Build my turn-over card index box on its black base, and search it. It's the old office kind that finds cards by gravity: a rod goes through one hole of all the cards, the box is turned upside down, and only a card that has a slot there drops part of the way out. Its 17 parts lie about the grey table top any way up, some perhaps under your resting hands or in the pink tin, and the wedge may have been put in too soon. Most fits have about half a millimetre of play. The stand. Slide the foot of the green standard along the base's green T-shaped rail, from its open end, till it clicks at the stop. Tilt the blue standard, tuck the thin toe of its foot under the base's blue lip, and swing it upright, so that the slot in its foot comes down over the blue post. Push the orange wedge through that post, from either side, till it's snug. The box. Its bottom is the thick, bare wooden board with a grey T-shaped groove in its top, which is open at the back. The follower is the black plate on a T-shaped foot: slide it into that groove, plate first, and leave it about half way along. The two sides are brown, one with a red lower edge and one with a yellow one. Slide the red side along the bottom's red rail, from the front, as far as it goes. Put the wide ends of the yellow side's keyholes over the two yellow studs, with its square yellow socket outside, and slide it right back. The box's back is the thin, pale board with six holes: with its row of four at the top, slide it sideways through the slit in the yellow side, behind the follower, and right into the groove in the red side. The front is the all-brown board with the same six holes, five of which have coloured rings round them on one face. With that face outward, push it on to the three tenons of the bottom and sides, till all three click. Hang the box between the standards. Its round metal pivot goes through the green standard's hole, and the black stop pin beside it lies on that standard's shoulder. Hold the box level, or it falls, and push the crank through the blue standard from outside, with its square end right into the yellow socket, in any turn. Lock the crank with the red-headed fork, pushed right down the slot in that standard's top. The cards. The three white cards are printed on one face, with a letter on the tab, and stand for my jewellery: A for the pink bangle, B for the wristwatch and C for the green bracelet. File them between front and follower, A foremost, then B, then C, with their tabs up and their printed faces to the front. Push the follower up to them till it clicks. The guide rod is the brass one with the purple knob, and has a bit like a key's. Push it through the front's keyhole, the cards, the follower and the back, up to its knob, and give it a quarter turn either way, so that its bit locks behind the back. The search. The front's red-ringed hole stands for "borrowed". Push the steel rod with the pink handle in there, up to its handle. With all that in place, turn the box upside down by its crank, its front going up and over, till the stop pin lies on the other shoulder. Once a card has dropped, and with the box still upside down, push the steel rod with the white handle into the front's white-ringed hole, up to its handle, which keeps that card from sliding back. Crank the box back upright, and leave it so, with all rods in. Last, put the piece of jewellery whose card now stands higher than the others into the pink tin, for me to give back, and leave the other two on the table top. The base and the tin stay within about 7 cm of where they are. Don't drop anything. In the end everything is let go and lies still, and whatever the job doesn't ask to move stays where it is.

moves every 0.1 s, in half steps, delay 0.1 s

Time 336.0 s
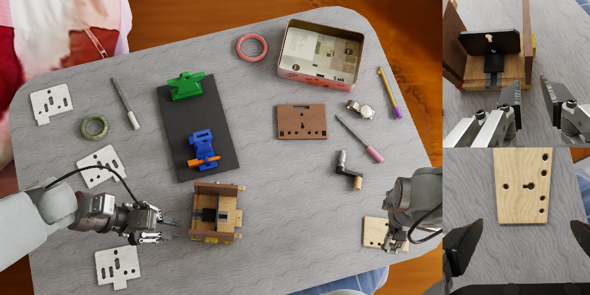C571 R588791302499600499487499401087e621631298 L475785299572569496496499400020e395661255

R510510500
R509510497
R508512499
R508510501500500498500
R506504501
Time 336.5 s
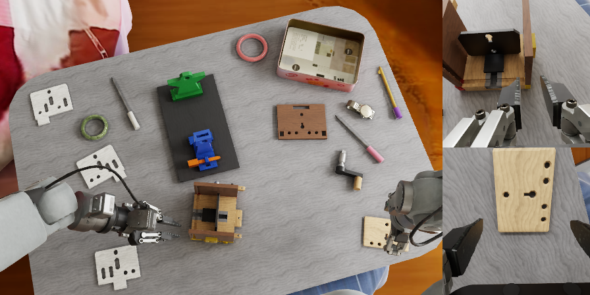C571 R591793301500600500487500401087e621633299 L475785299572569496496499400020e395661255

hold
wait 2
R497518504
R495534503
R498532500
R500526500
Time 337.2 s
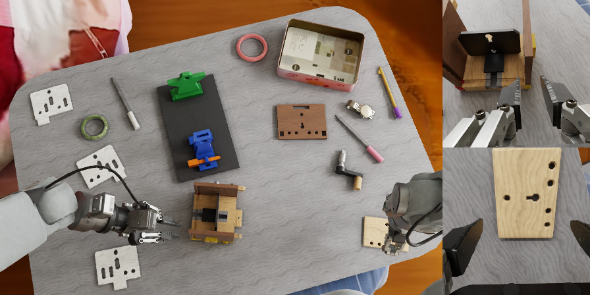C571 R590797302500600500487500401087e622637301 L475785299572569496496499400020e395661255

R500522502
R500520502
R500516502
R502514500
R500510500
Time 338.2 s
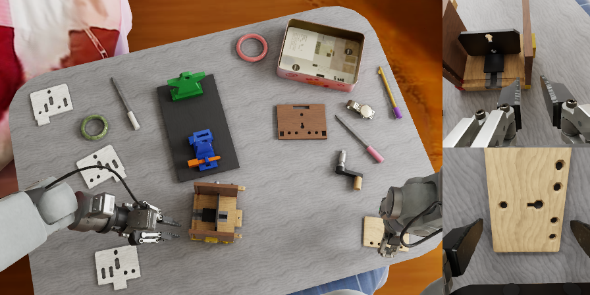C571 R591805302500600500487500401087e623645305 L475785299572569496496499400020e395661255

hold
hold
R500500502500500500460
R500500502500500500460
R500500500500500500460
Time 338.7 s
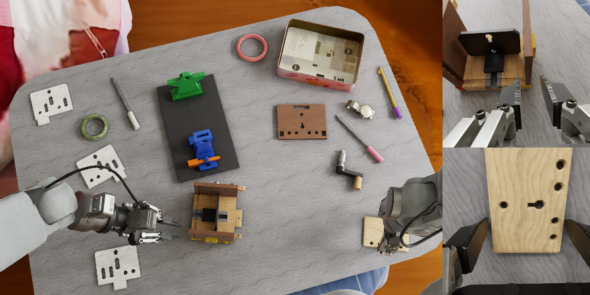C571 R590805302500600500487500401074e623646306 L475785299572569496496499400020e395661255

R500500500500500500460
R500500500500500500460
R500500500500500500460
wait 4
R500480500 L508484512513510508500
R500460500 L516466523524520514500
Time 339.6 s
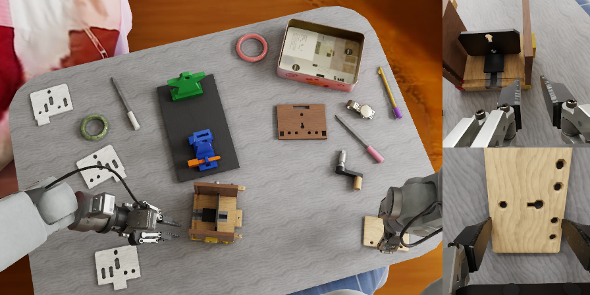C571 R590805302500600500487500401070e623644305 L475785299571570496495500400020e395660255

R484446509497502504490 L523452532526520513500
R469440517493508507490 L521456530525518510500
R472452521495506507490 L515470519517514507500
R463466528494508509490 L513472519517512509500
R452470530490514512490 L512472522518514511500
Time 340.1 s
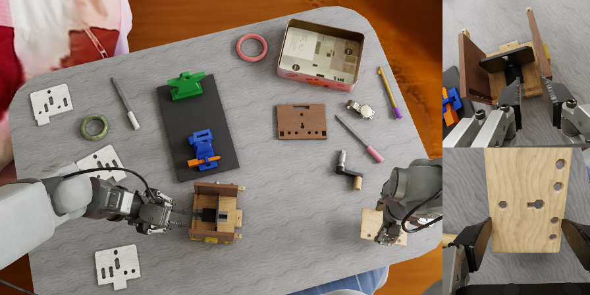C571 R585793304495600495483494402070e621634299 L479777304563578500478517404020e398651255

R448470542489514514490 L516466523519516509500
R448472544489514514490 L516468525521514510500
R446470543489514514490 L516468525521514510500
R448472540490512512490 L517468521519516507500
R448474540490512512490 L516468523519516509500
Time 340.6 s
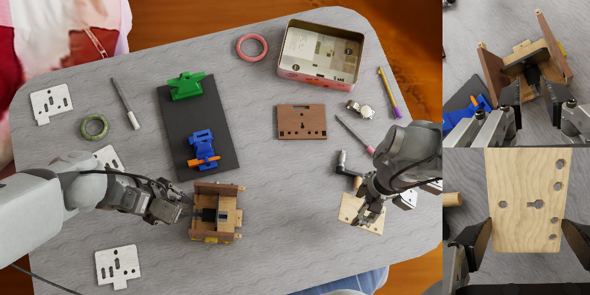C571 R572786310482597485472480406070e621633298 L482771309556582504465529411020e400645256

R444474539490514512490 L516470525519514509500
R449474538490514512490 L516468525519514509500
R449474536487514514490 L514470525519514509500
R447474537487514514490 L518468526521516510500
R449478538490512512490 L518472526521514510500
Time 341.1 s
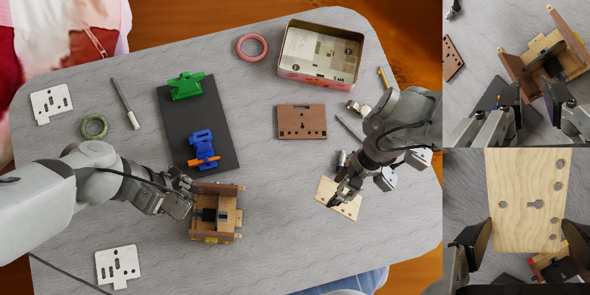C571 R556778319466591476464464414070e619635302 L486764315550586511449539423020e404638256

R447478537490514512490 L518472526519514509500
R445476537487514514490e471508525 L518472526519516509500
R447478537488512512490e469506527 L517472527519516509500
R448482540488514512490 L520474526519514509500
R443480537487514514490 L521474528521514510500
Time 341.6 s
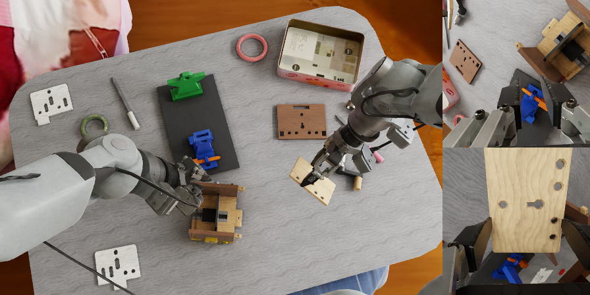C571 R542772328452583471459450424070e614638307 L490758321544588519436545438020e408633258

R447482535488514512490 L520476526519514509500
R443482535488514512490 L519478528519516509500
R441484536487514514490e465514528 L521478532521516510500
R445484535489512514490e463512526 L521480530519514507500
R447488537490512512490 L523486530519514507500
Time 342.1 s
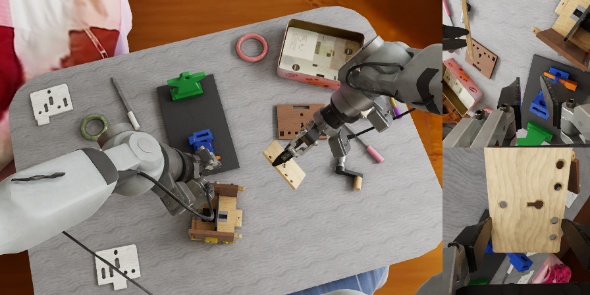C571 R527766336438572469457435437070e609643313 L495753328539588528424548456020e414629261

R442488539487514514490 L525492533521516510500
R443490535488514512490 L525494529519514509500
R443492535488514512490 L522510524509508506500
R443492533487512514490e461524524 L519522518504504503500
R452496530490510512490e460520521 L513524519
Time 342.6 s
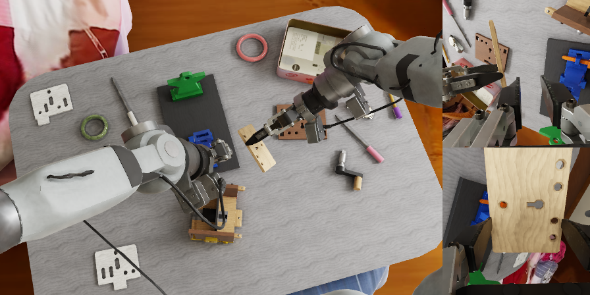C571 R514763344427561470458425449070e603649319 L500752334537586535417547471020e419627265

R470502523493508507490 L510516514
R474500518495508505490 L504506511
R473498514495506505490 L503500507
R476498512495504505490 L501498506
R482498511495504503490e474504510 L501498504
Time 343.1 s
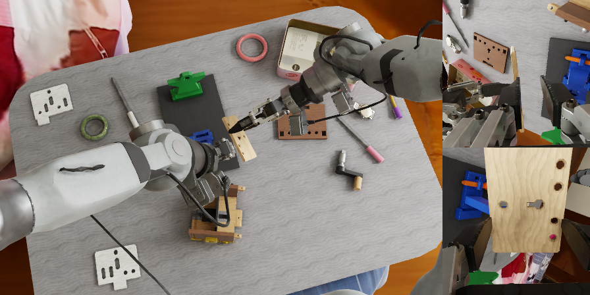C571 R504762350420553471460418459070e597653323 L502756336536586536417547471020e421629269

R484498509497502504490e472498507 L501498504
R489500506498502502490 L501498504
R490502508 L501498504
R491502506498502502490 L501498504
R489500506497502504490
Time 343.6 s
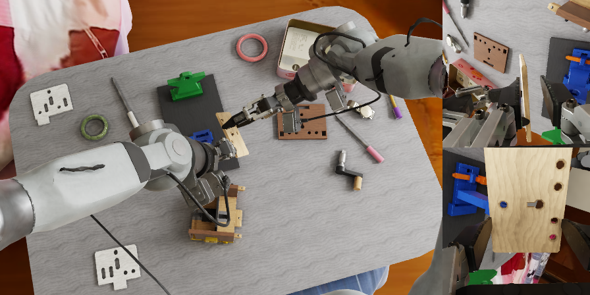C571 R500762352418550472461416462070e593654324 L502756336536586536417547471020e421629269

R491500505e481498505
R493498503e481494503
hold
hold
hold
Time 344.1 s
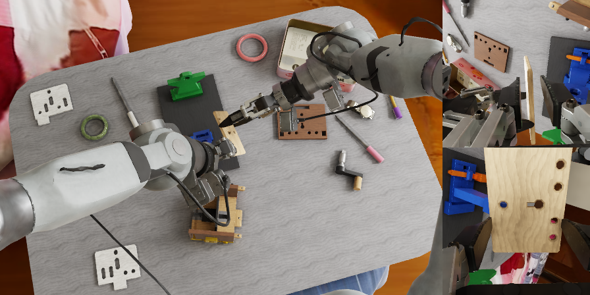C571 R499762352417549472462415463070e590655325 L502756336536586536417547471020e422630270

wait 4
L505514509502502498500
L509526516
L506526509
L507520507
L506518509
L505518507
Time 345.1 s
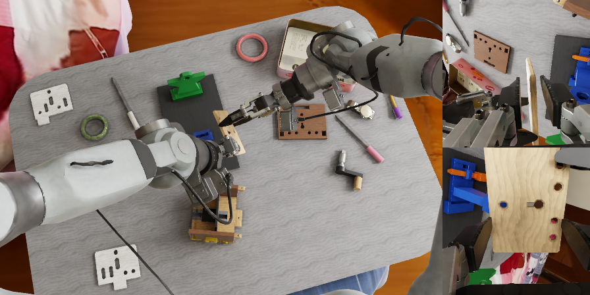C571 R499762352417549472462415463070e590655325 L504761339537585537417548473020e423633274

L505516507
L503512505e493518507
L504510503e491520506
L503510505
L503512505
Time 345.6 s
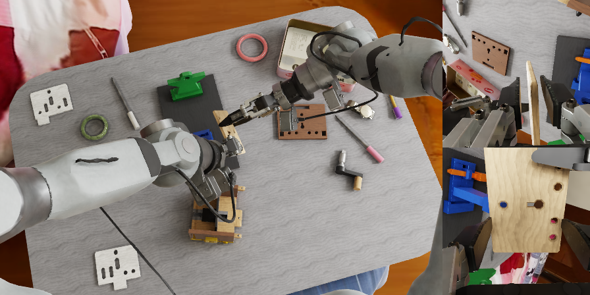C571 R499762352417549472462415463070e590655325 L506764341537585537417548473020e423637276

L502510502
L502504500
hold
hold
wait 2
L500500500500500500480
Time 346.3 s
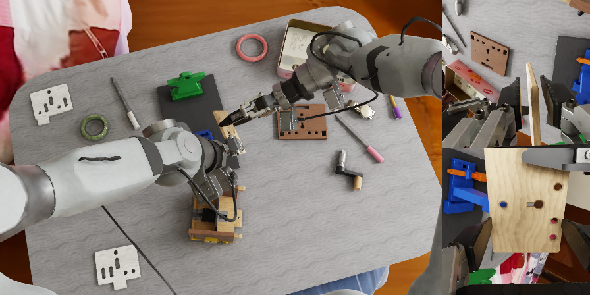C571 R499762352417549472462415463070e590655325 L506765341537585537417548473020e424638277

L500500500500500500480
L498500500500500500489
L500500500500500500495
L500500500500500500495
L500500500500500500495
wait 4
R500502498500500500514
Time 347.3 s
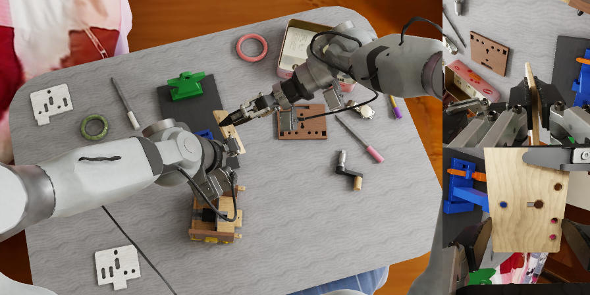C571 R499762352417549472462415463070e590655325 L506765341537585537417548473006e424638277

R500502498500500500512
R500500498500500500510
hold
hold
hold
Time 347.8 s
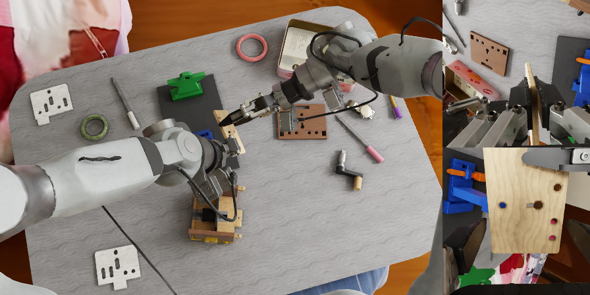C571 R499762352417549472462415463081e590655325 L506765341537585537417548473006e424638277

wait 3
R513494506
R525488508
R527486511
R515490507
R511492506
R513494504e488486498
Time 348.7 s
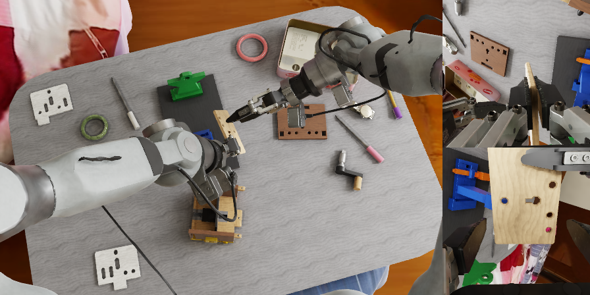C571 R503759354417549472462415463081e592653324 L506765341537585537417548473006e424638277

R515494507e486486500
R513496504
R511494506
R511494504
R513494504
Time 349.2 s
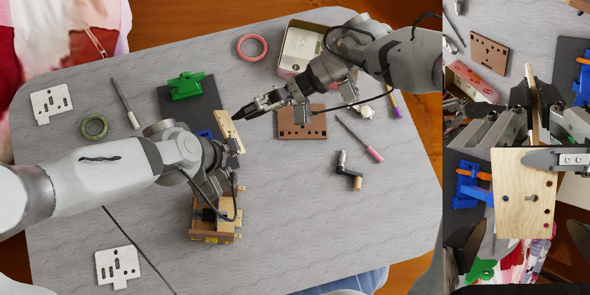C571 R506758355417549472462415463081e591651323 L506765341537585537417548473006e424638277

R508496503e488490500
R504498503e484492501
hold
hold
hold
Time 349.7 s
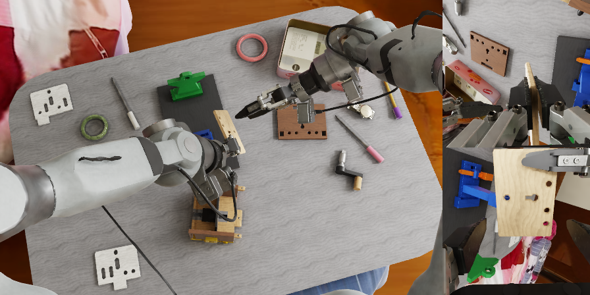C571 R507757355417549472462415463081e590650323 L506765341537585537417548473006e424638277

hold
R496482477501498494460 L477500482497504504495
R492466454502498486460 L452502461495508507495
R488454439502496486460 L439502455494508511495
R494470456501496492460 L462500471497504508495
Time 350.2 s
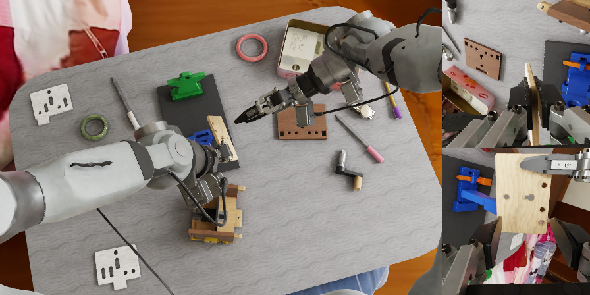C571 R507753350421554473457418461046e590642320 L501766336536587533414545475006e421636274

R495492450502496490461e479456482 L464500471497506508495
R495502436502496486474e472448477 L450504459494508509495
R490498419501494484492 L439504453494508511495
R497500449500496490500 L462502471497506508495
R495512450500496490500 L465502469497506508495
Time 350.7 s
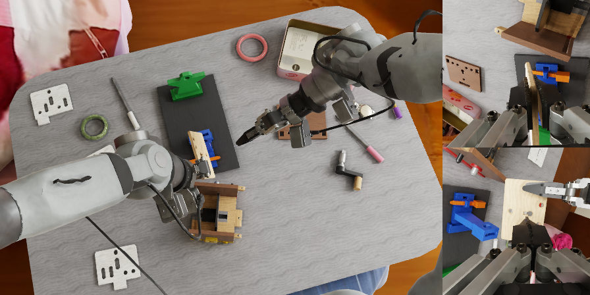C571 R505751337428563472450424458000e585629314 L489766327531591528410538479006e417632267

R496528442502496486500 L455506455496508509495
R491528425502494486500 L444508447494508511495
R494516452499496492500 L466504465495506507495
R494524456500496490500 L469506468497506508495
R494542454502496486500 L459508454496508509495
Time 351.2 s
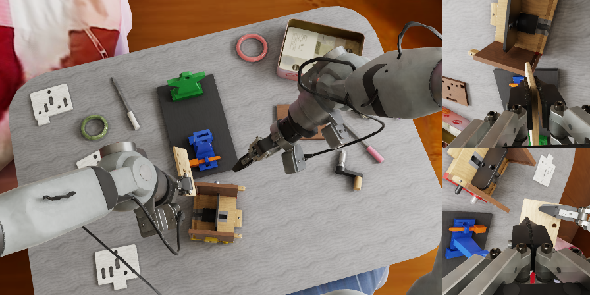C571 R503756325435570471445429455000e580624312 L480767319527594522407531483006e415629262

R493550436501494484500e490512510 L450512440492508511495
R497532459500496490500e514516511 L470506464495506505495
R492532464499496494500 L474510463497506506495
R496554467502496488500 L469514448496508509495
R496566453501494484500e481536525 L463518435494508511495
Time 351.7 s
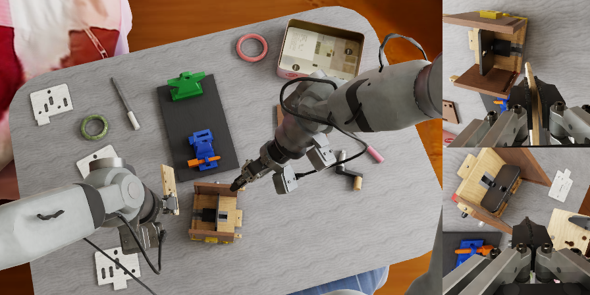C571 R502765317443577472439437452000e577626313 L472770309522596518404525488006e413627258

R497540469500496490500e511530520 L476510461495504507495
R494538475499496494500 L485514459495506507495
R498558479502496488500 L485520445496510509495
R497570473501496484500e479552529 L484526428494510509495
R497542483502496490500e510544522 L492516454495506505495
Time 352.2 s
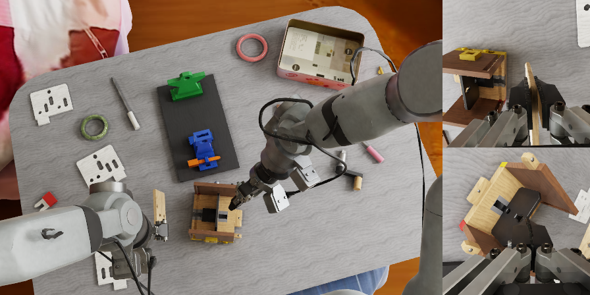C571 R502782309455585471433447448000e571634319 L465775294515598512401516495006e413626256

R492532486501498496500 L504520456495504507495e518500524
R496542489501498492500 L514530446494508511495
R499554486500496490500e492552521 L521536427490512510495
R492546488501496494500e510556522 L534534435492510509495
R486536489 L544532445492510509495
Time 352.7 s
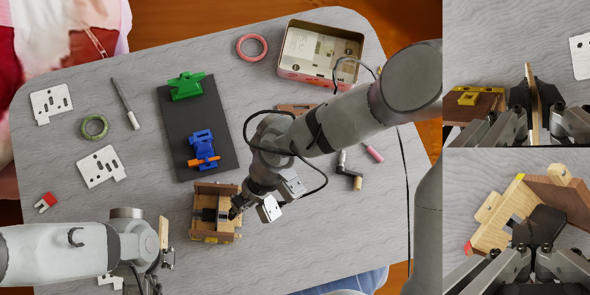C571 R502793307463589472430454445000e570645324 L467781282507599507400507501006e418628264

R486530489 L548528450492512509495
R493522493e514534511 L532518467495508505495
R497518495e525534510 L529518477495506503495
R496514497 L527520484497504506495e508542534
R499514496 L528518489497504504495e499548528
